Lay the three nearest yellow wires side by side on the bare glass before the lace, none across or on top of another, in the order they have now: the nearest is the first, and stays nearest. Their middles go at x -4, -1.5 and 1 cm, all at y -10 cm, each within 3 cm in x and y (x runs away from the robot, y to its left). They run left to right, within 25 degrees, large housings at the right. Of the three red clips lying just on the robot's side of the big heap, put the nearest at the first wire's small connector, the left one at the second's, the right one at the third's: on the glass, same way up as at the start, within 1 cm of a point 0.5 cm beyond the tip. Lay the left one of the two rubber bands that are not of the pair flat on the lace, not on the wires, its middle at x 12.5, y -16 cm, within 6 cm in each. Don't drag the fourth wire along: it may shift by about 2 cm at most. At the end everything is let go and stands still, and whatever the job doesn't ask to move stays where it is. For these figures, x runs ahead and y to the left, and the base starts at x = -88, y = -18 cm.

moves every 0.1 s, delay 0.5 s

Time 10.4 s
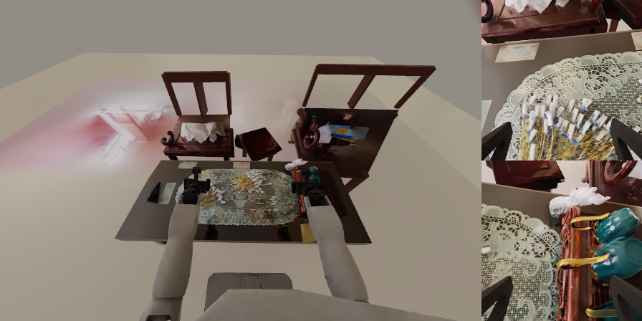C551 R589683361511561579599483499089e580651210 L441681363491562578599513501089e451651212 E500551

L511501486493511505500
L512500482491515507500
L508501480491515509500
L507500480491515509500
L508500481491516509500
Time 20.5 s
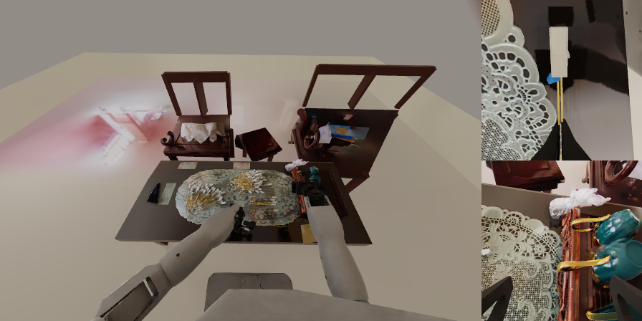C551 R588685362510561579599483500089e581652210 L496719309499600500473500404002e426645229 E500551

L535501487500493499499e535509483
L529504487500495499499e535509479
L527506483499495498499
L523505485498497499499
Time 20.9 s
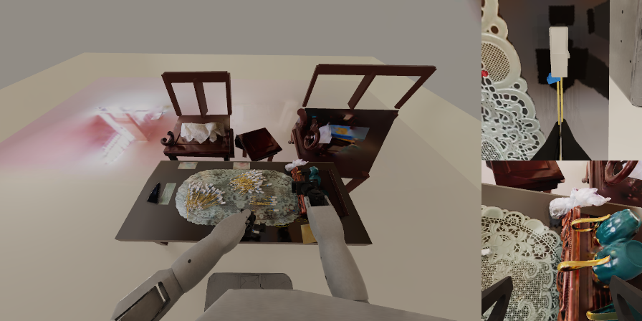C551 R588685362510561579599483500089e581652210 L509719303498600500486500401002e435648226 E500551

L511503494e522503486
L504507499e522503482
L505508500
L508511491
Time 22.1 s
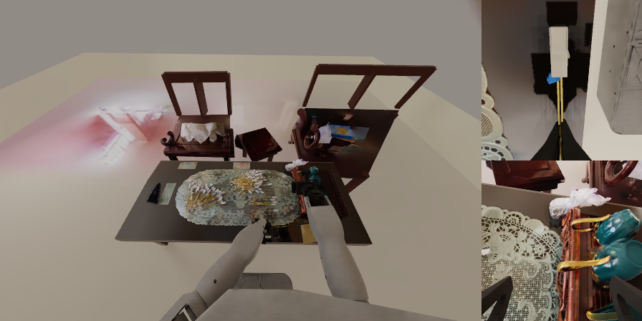C551 R588685362510561579599483500089e581652210 L523724297498600500499500400002e458653212 E500551

L504501498
L503501499
L502501499
hold
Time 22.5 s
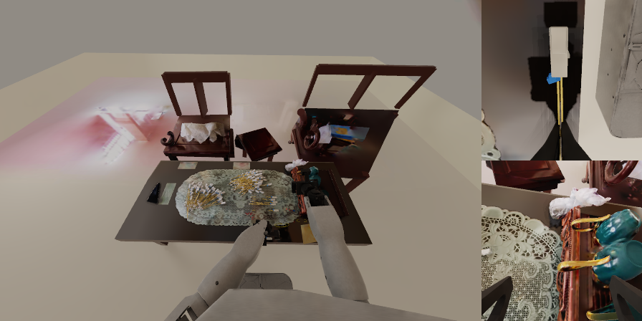C551 R588685362510561579599483500089e581652210 L525726295499600500499500400002e461653210 E500551

hold
hold
hold
hold
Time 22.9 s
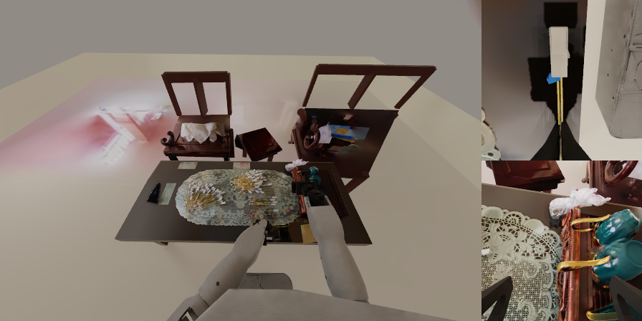C551 R588685362510561579599483500089e581652210 L525726295499600500499499400002e462653210 E500551

L500500500500500500517
L500500500500500500517
L500500500500500500513
hold
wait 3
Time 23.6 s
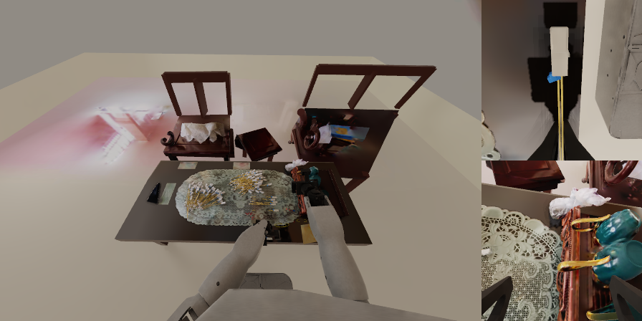C551 R588685362510561579599483500089e581652210 L526726295499600499499499400010e462653210 E500551

R493501497497495498500 L499496500
R486501493494490496500 L499493501
R482501491492486494500 L496482502
R486498491492486492500 L493471503
R490499492493488493500 L480472506e490500491
R492496496495490494500 L470478507e487499488
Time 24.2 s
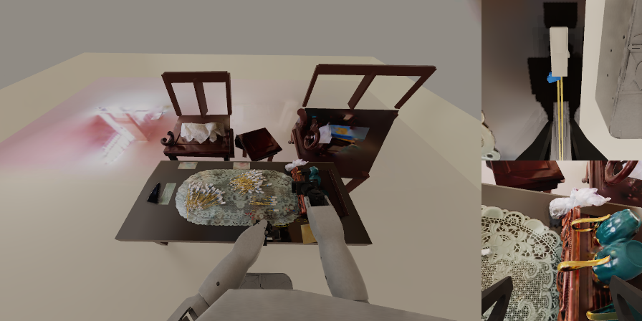C551 R587685361510561578599483501089e582652210 L526726295499600499499499400017e462653210 E500551

R491497496495490495500 L466482504
R488497496495490495500 L465486500
R491497496495491495500 L463489503
R492496497495491495500 L461489505
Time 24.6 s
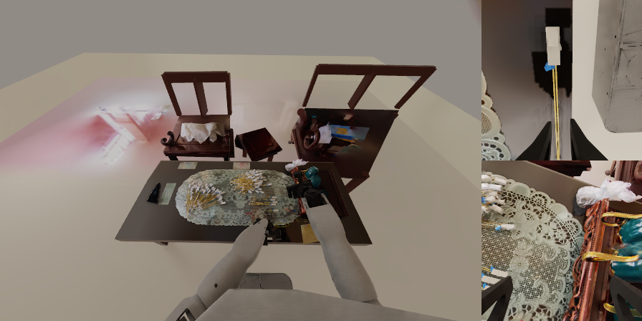C551 R579687356500570571595478522089e592651211 L525719295499600498498498400017e459653209 E500551

R496496499497494496500 L473493503
R496496499498494496460 L474492502
R492499496496492496460 L471490502
R487499495494490496460 L466488502
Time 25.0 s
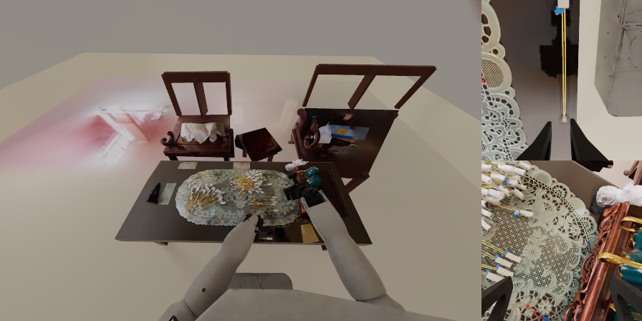C551 R574688354495575566590475536089e600649213 L514712296499600499498499400017e454653207 E500551

R495497499497495497460e469511498 L471493504
R488499497496495498473e471510500 L472493503
R478503491494491498489 L471490502
R480503491494490497500 L466487502e464490502
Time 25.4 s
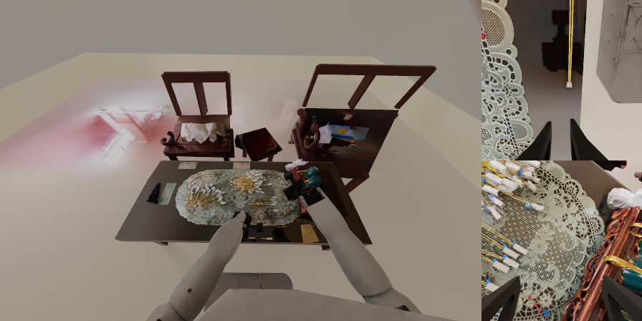C551 R571687352493579561585473546075e607646216 L502709299498600500498499400017e446652206 E500551

R492498498497494497500 L471492503e466491505
R498495501498495496500e498500507 L468492505
R494497498496493496500e501499509 L469489507
R486499496495491497500 L466486506
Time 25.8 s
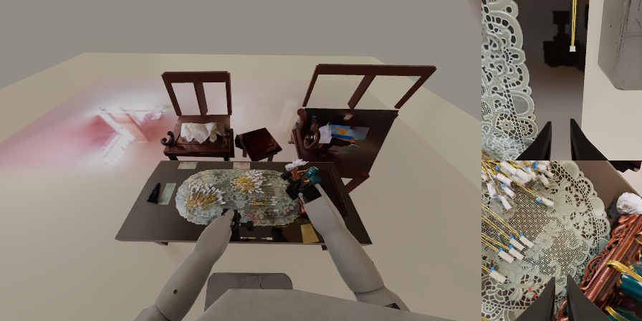C551 R567687350490584553576472559011e601648218 L490705300499600499498499400017e437650205 E500551

R490498499497494497500 L473491503e469488504
R495497499498494496500 L473493501e465485505
R494498498496493496500e498499508 L468491502
R490499496495491496500e497500511 L460486508
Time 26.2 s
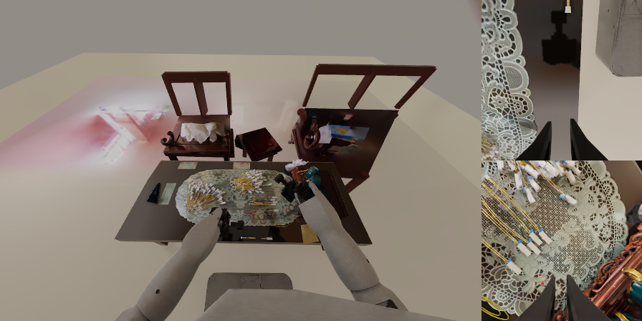C551 R562688347489588546568473568010e600648220 L478702300499600498498498400017e426647205 E500551

R490498500498494498500 L473490505
R489498498497493498500 L476491502e470483504
R490500496495492496500e493501509 L473492500e465479504
R490499497495491495500e489502510 L460487503
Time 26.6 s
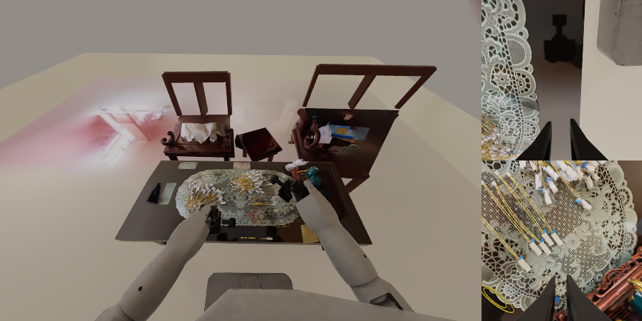C551 R557688344488591539559475577010e602647224 L468698301500600498498498400017e416642206 E500551

R493498501498495498500 L464489508502499502500
R486498497497493498500 L472490506
R487500495495491496500e490501509 L476491501e473479503
R487499496495490496500e486502511 L469490501e467474503
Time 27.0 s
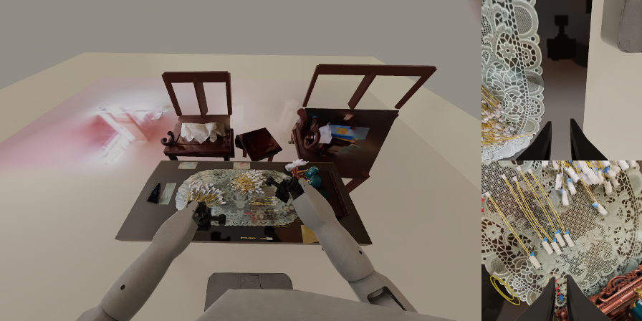C551 R552688342487594531549479584010e601647227 L458695302501600498498498400017e407638207 E500551

R484499496494489496500 L458487505
R479499493493487495500 L464488507
R488497499496491496500 L481494502
R494497502497492496500e494498513 L496499498e488489504
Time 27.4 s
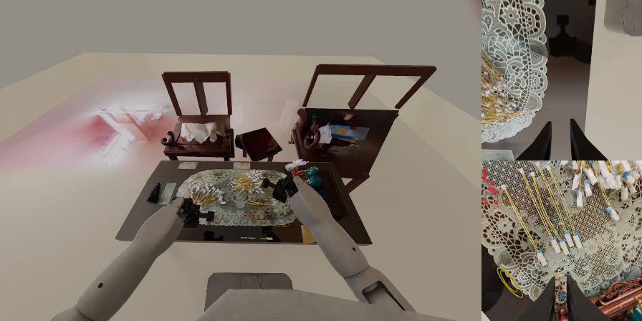C551 R549688340488596526541481589010e600647230 L445690305499600500499500400017e399632207 E500551

R495499499495491495500e494498513 L500502496e489489504
R489500496495492496500 L497499499
R488498498497495498500 L495496504
R493498500498496499500 L498497504
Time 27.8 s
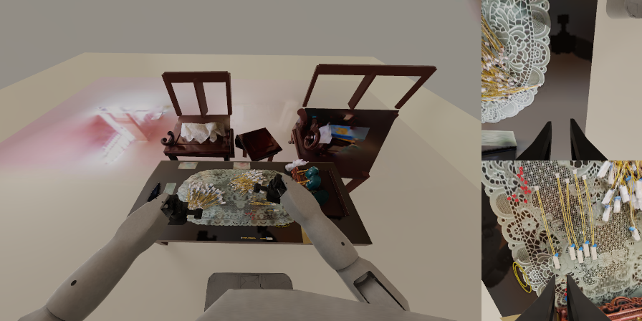C551 R540689335491599513522490597010e597646236 L431685307499600501499501400017e388623207 E500551

R495499500499496499500 L499498502
R494499499499497498500 L499499501e492492505
R494500498498497498500 Le491491506
R494500498498496498500 L497498501
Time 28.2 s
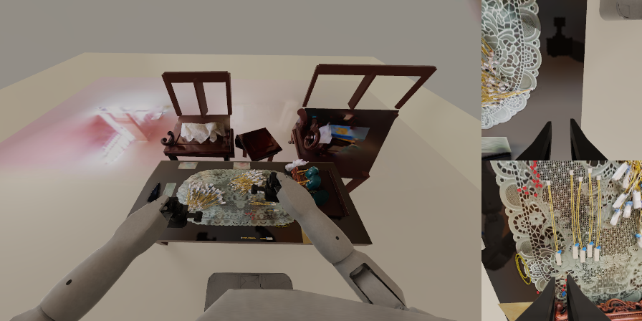C551 R538689334496600506511495599010e596645240 L432687304500600498498498400017e385621207 E500551

R495499499499497499500
R497498501e504496507 L503501499
Re505497506 L503501499
R500499502
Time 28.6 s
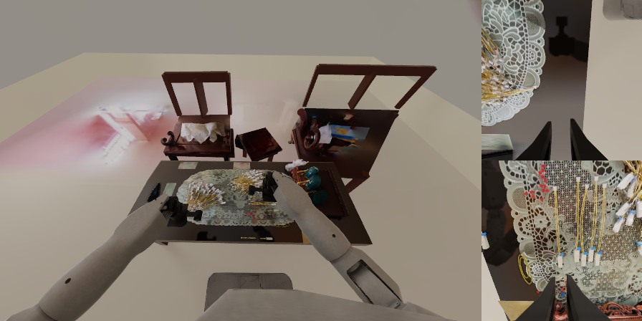C551 R536688334498600504507496600010e595645242 L432687305500600500499500400017e385620208 E500551

R503499502
R502499502
hold
hold
